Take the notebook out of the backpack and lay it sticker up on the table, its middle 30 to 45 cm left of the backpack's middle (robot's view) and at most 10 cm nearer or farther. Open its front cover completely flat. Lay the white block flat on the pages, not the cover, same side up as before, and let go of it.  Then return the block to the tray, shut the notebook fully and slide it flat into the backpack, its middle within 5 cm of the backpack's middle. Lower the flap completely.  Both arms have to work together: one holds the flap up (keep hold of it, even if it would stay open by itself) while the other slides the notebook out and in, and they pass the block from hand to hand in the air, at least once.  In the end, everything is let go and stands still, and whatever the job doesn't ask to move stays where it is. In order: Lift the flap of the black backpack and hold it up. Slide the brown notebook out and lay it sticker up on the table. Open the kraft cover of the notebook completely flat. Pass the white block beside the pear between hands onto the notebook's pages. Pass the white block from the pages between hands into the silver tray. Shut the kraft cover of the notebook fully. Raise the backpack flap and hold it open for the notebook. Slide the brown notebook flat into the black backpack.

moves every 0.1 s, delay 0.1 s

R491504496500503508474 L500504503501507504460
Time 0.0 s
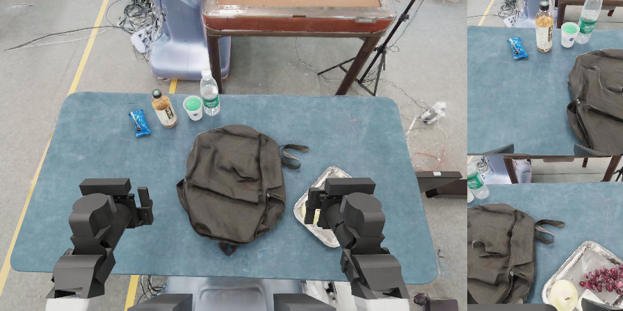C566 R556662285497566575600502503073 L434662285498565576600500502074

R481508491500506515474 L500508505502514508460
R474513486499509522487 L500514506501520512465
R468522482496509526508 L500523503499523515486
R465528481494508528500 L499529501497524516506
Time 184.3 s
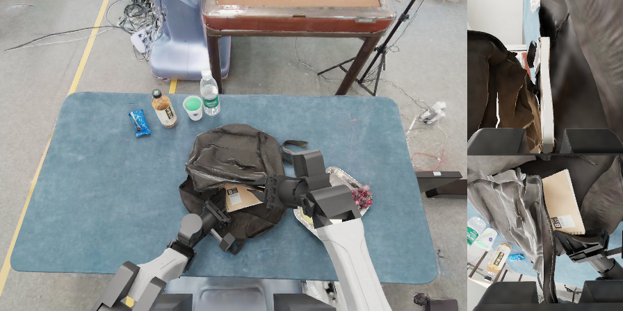C566 R509656293451582530486527405011 L490701304568527569481596481006

L501502499
hold
hold
hold
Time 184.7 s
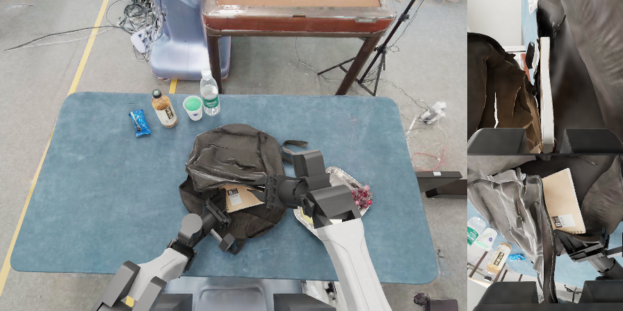C566 R509656293451582530486527405011 L490702304568527568481596481006

hold
L502504502495500502530
L504509504491499505530
L504507505490498507524
L503505505490497507500
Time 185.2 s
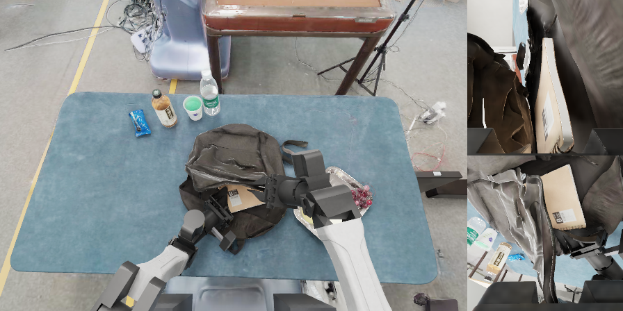C566 R509656293451582530486527405011 L491705305567535565476594474034

L499509499489496509500
L496508496490494510500
L490505491489491509500
L485503488489489508500
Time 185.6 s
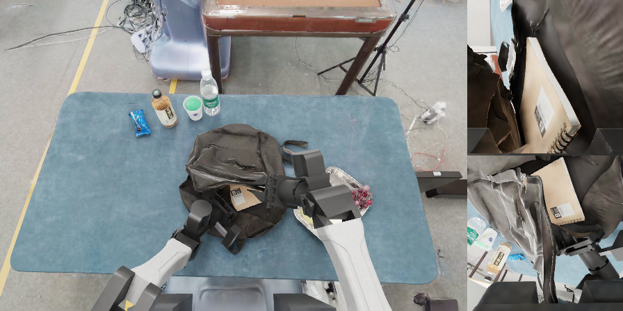C566 R509656293451582530486527405011 L492708305562550560467586461035

L481499486488485506500
L479496487488482505500
L482489490487479502500
L486481495489476500500
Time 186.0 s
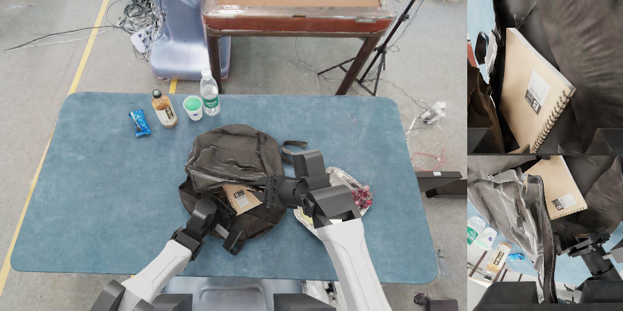C566 R509656293450581530486527405011 L487710300549567556465574443034

L490474499490473498500
L493468502492472496500
L493466502493472495500
L491466501493471495500
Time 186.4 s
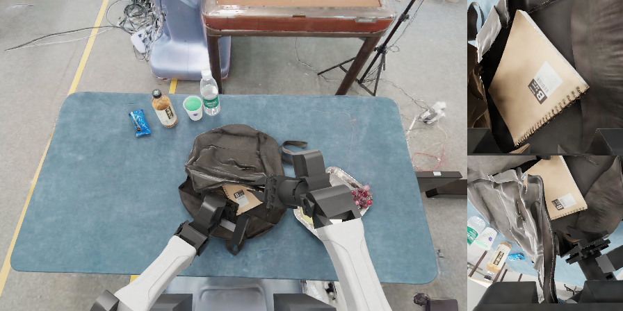C566 R509656293450581530486527405011 L485705300537575556477565428034

L483466499492471495500
L476465499493471494500
L467467501498478492500
R500502497 L461466504504484490500
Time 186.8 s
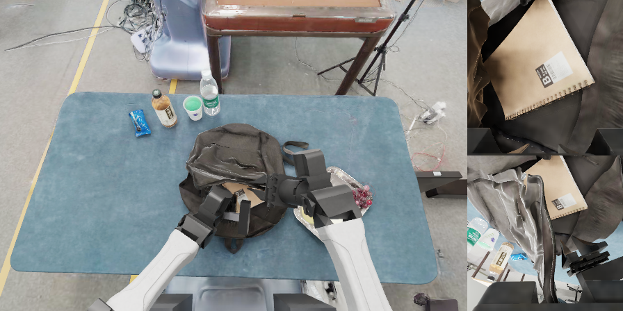C566 R510655294451581531484527405011 L481698297524582552497555416034

R499502497 L450470502504488490500
R499501498 L460483496502492493500
L467497487499497495500
L467503484497499495500
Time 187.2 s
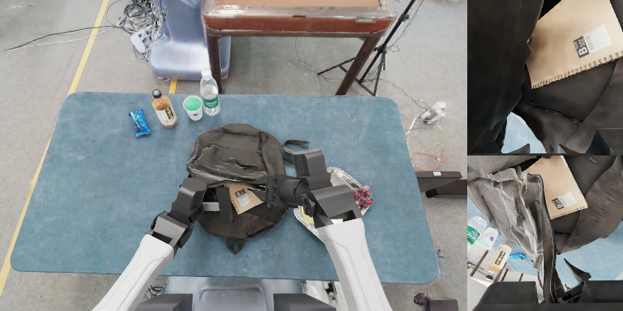C566 R510656293450581531486527405011 L468688300525576560511559420034

L457497485498498494500
L468496488499499496500
R502501501 L468492489501498495500
R502501501 L466494486500500495500
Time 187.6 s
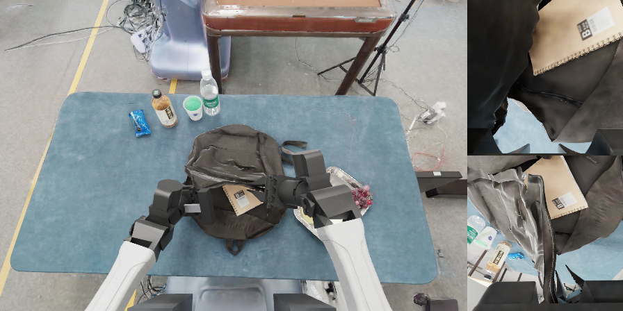C566 R509656293450581530487527405011 L457685299527574562516560421034

R502501501 L463498484499500495500
R502501501 L471502485498501496500
R501501501 L479504485498502496500
R501501501 L482506484497502496500
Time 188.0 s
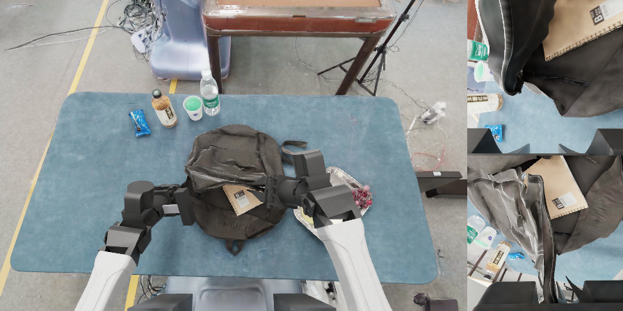C566 R509656293450581530487527405011 L446682298529571564520561423034

R502501501 L482506484497501497500
R501501501 L484505485497501497500
L488506486497501497500
L490506487498501498500
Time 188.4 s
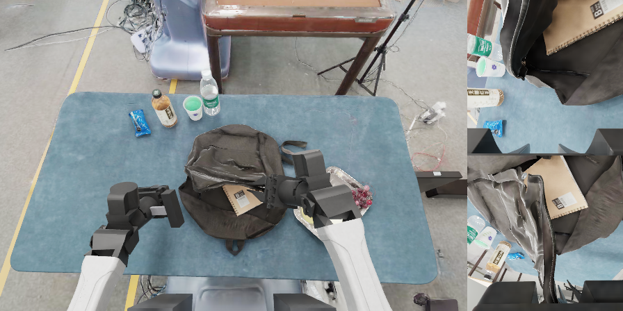C566 R509656293450581530487527405011 L440681297532571563522559423034

L492505488
L492505487498500498500
L491506486497499498500
L490507487497499498500
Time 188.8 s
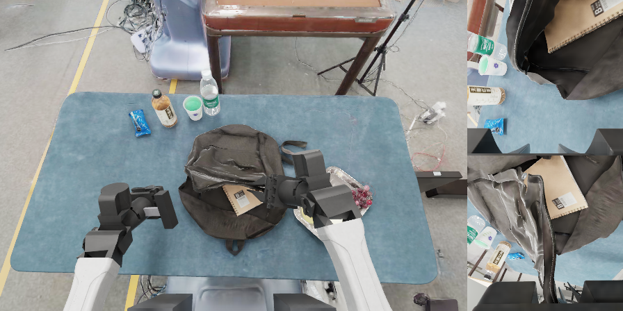C566 R509656293450581530487527405011 L438680297533570564522560423034

L493507488
L496506489
L499507489
L499506489
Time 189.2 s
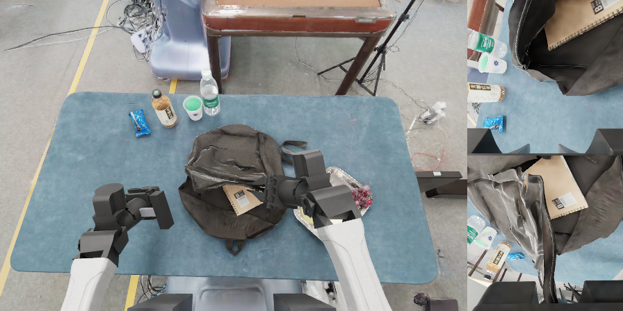C566 R509656293450581530487527405011 L436680296534570564523559423034

L498506489
L498506489
L499507491
L499507494
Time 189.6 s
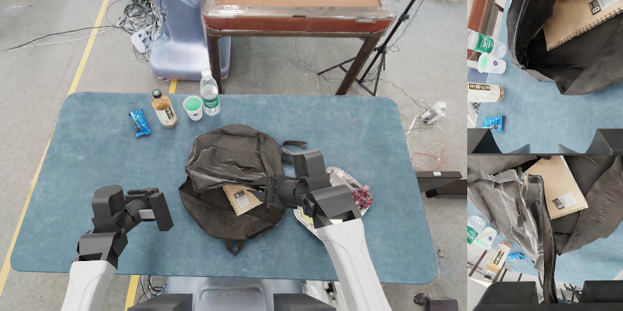C566 R509656293450581530486527405011 L436680295534570563523559423034

L499505496
L499502498
hold
hold
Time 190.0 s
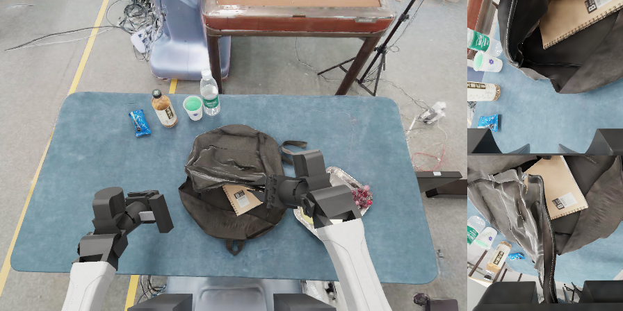C566 R509656293450581530486527405011 L436682294534571562523558422034

hold
R499511490506501500490
R497521481513501499490
R496530471515502498490
R495534467514502497490
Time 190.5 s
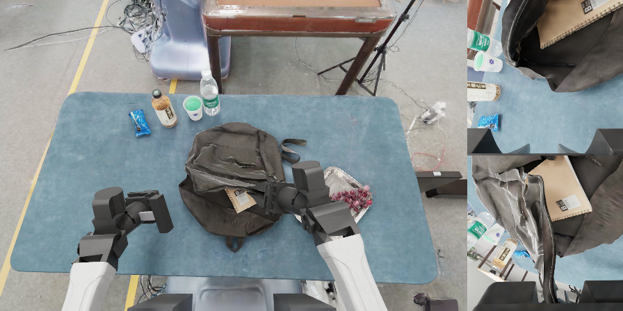C566 R509659290452575545485544411011 L436681294534571562523558422034

R494538468513502497490
R494542469511502497490
R495545472511502498490
R495547474512503498490
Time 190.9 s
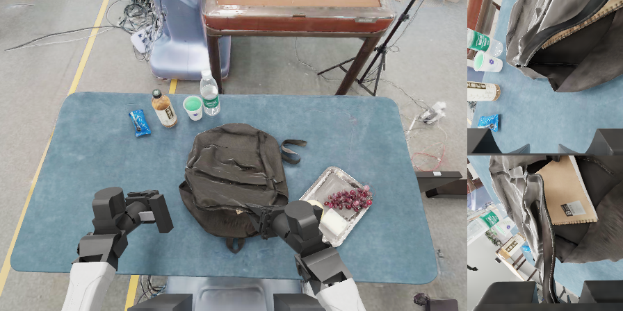C566 R507669281454563563485565425011 L436682294534571562523558422034

R495547476512503497490
R496547478511503497490
R498544482509503496490
R499542485508503496490
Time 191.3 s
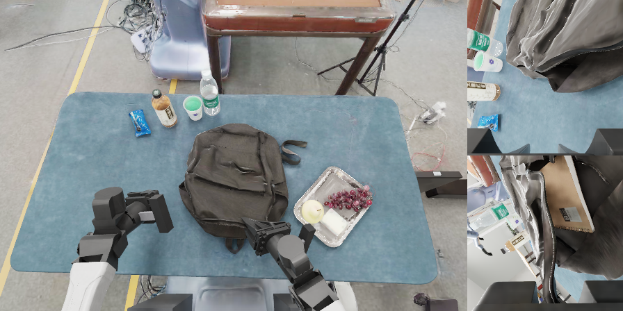C566 R505680274456548576485579441011 L436682293534571562523558422034

R500532490504502496490
R501530492503502496490
R500529494504502496490
R500533494503502496490
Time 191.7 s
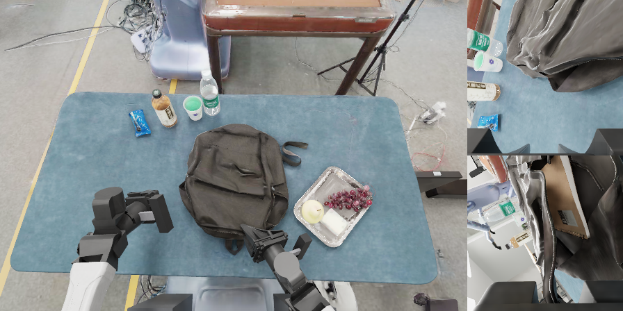C566 R505684271457538582483586452011 L436682293534571562523558422034

R500531495499501495490
R500528496498501495490
R501525496499501495490
R501527496499501495490
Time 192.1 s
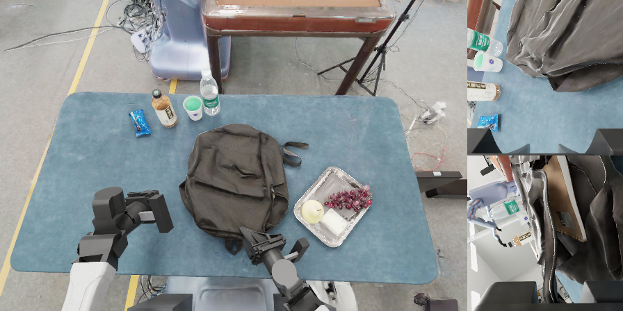C566 R504688270458534584484589456011 L436682293534571562523558422034

R501526496500501495490
R501527496500501495490
R501526496499501495490
R501523497498501495490
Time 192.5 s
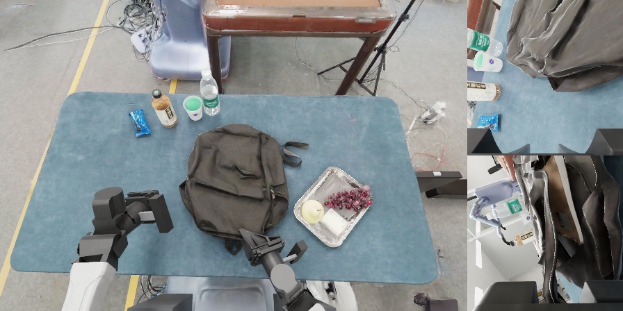C566 R504691269459530586484591461011 L436682293534571562524558422034

R502520498497501495490
R502518498496501496490
R502517498496500496490
R502517498496500496490
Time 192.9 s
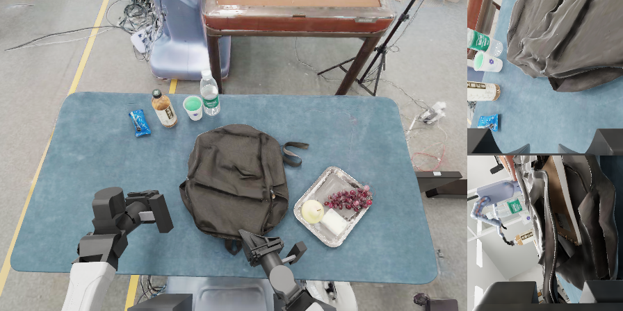C566 R504691269459529586484591462011 L436682293534571562524558422034

R502517498496500496490
R502515499496500496490
R502512499497501497490
R502509499498500498490
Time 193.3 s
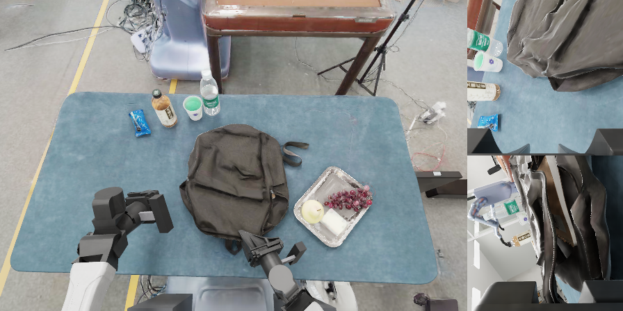C566 R504693269459531586485591460010 L436682293534571562524558422034

R502508499
R502506499
R501504499
R500503499
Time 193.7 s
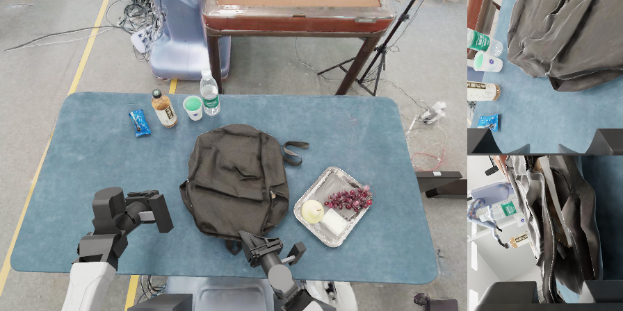C566 R504695269460533585486590459010 L436682293534571562524558422034

hold
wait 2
R500500499500500499538
R500500499500500499538
R500499500500500499532
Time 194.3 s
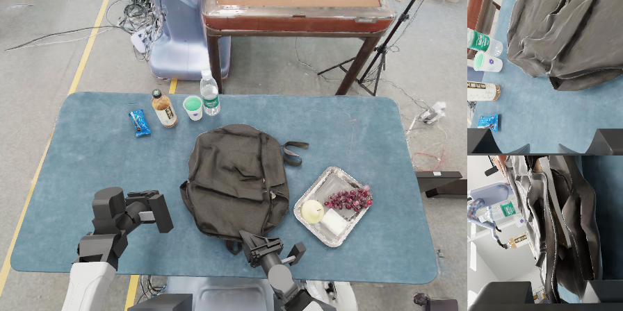C566 R504696269461533586487590459026 L436682293534571562524558422034

R499497500500499501511
R498496500
R497495499
R497495499
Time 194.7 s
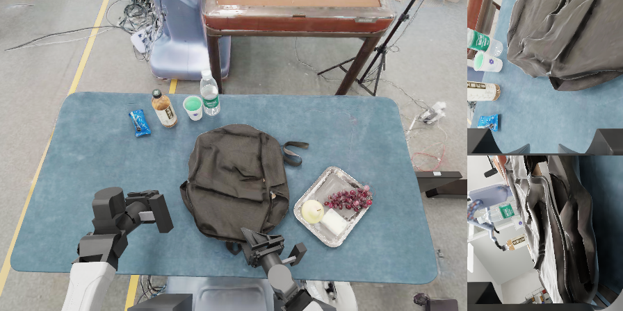C566 R505697269462534586489590459049 L436682293534571562524558422034

R497495500
R497500499
R496504498498499502500
R498508493497499502500
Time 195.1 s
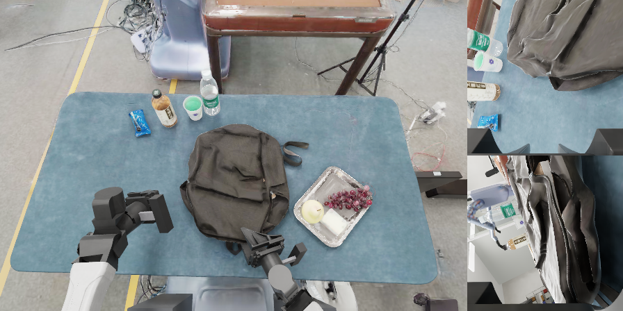C566 R505695269461533586488591460049 L436682293534571562524558422034

R500511488495500501500
R504508481496499501500
R507499478
R510484480
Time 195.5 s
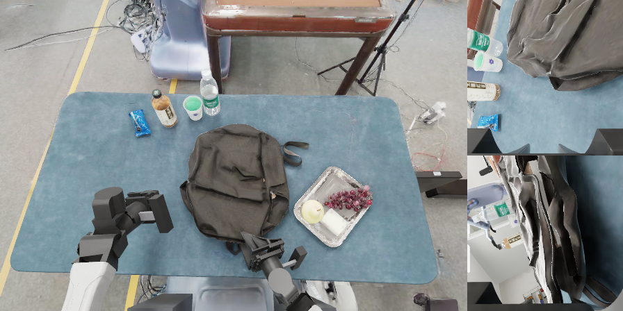C566 R505698265460537584489589456049 L436682293534571562524558422034

R510474483
R514461493502503503500
R516451502503503504500
R523441512504502505500
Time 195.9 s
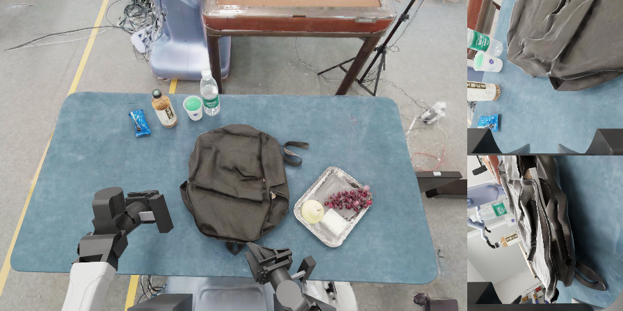C566 R511693258462542582492587452049 L436682293534571562524558422034

R530434517506500506500
R534440515506497504500
R534447511505493502500
R516462504504490501500
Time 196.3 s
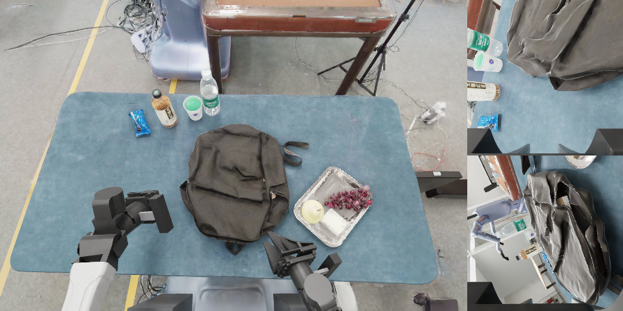C566 R525679264468539586483587454049 L436682293534571562524558422034

R498473498505488501500
R488485495503489501500
R492490497502494500500
R496491500501497500500
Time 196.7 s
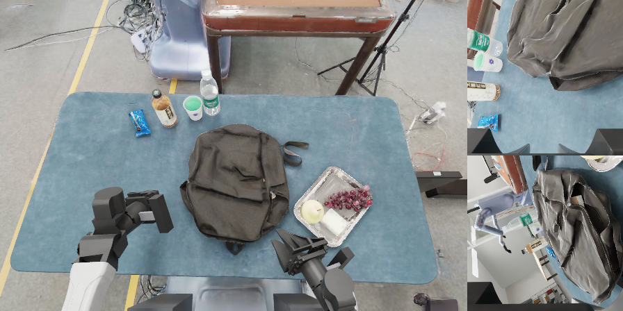C566 R527673264461537584485588455049 L436682293534571562524558422034

R498490502
R499490502
R500493502
R501498501
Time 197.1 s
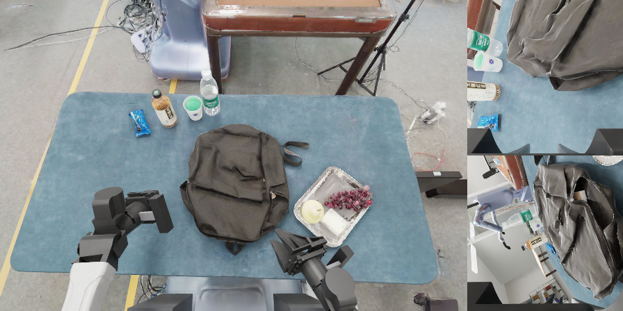C566 R526671265459536584486588455049 L436682293534571562524558422034

hold
hold
hold
hold
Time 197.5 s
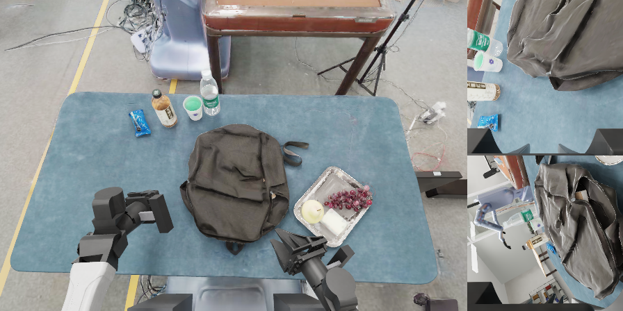C566 R526671265459536584486588455049 L436682293534571562524558422034

hold
hold
hold
hold
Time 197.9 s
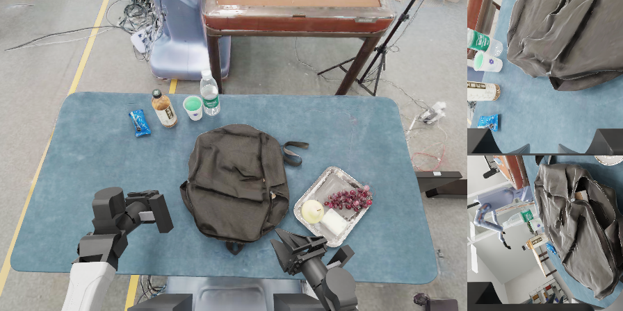C566 R526671265459536584486588455049 L436682293534571562524558422034

hold
hold
hold
hold
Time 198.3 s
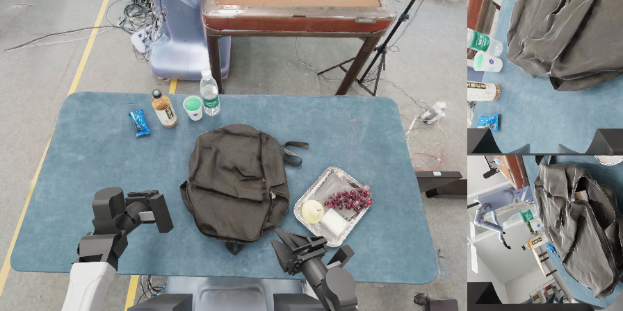C566 R526671265459536584486588455049 L436682293534571562524558422034

done
